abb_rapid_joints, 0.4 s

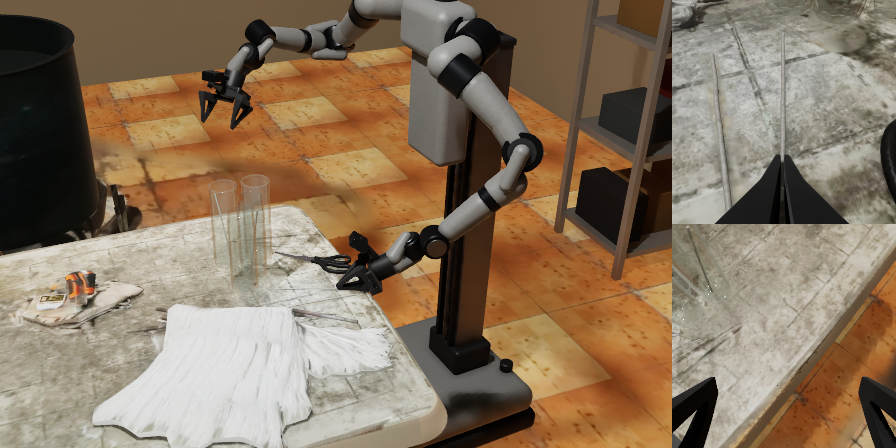R joints -5 53 5 -129 33 66 -30, 544 -240 275, 53 37 -77, 58 -82 0, 90. L joints 20 56 -23 -100 30 -14 -2, 419 229 11, 81 -37 -47, -41 -91 0, 2. Torso joints 707. Base. Camera 1145 1701 1120, -38 -78 -50, -90 44 0
T_ROB_R: MoveAbsJ [-5.2,52.8,4.9,-129.4,33.2,66.4,-29.6], vmax, fine, tool0;
T_ROB_R: g_MoveTo 89.6;
T_ROB_L: MoveAbsJ [19.9,56.3,-23.4,-99.6,29.5,-14.4,-2.4], vmax, fine, tool0;
T_ROB_L: g_MoveTo 2.1;
Set_torso [707.1];
Set_base [0.0,0.0,0.0];

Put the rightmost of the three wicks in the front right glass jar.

T_ROB_R: MoveAbsJ [-5.2,52.8,4.9,-129.6,33.3,66.5,-29.6], vmax, fine, tool0;
T_ROB_R: g_MoveTo 90.0;
T_ROB_L: MoveAbsJ [19.9,61.9,-24.2,-105.8,33.0,-11.2,-0.6], vmax, fine, tool0;
T_ROB_L: g_MoveTo 0.0;
